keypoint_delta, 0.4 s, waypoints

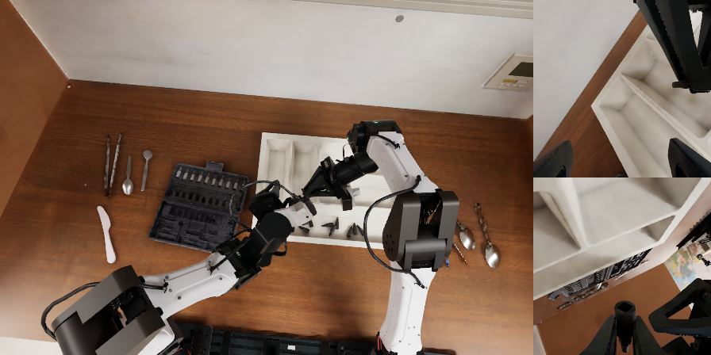R 118 722 300, -80 54 -27, -1 -45 -89, 11. L 47 690 284, 29 36 89, 56 69 -46, 58. Camera 845, 2 90 43, 100 -2 0

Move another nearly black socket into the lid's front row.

R480502507480468502480471515 L504515492500498502514487500
